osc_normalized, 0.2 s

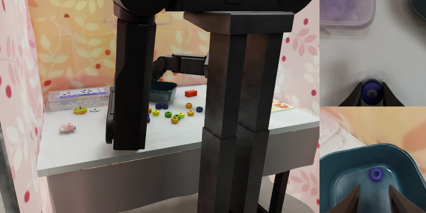R 582 10 68, 61 44 -66, 59 -80 1, 38. L 434 146 16, 49 -1 -87, 1 -100 2, 26. Camera -578 382 391, 87 -35 -34, -37 -93 1

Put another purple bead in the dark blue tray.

[-0.181, -0.072, 0.119, -0.025, 0.030, 0.050, 0.23, 0.033, -0.030, 0.142, -0.013, -0.110, -0.034, 0.75]
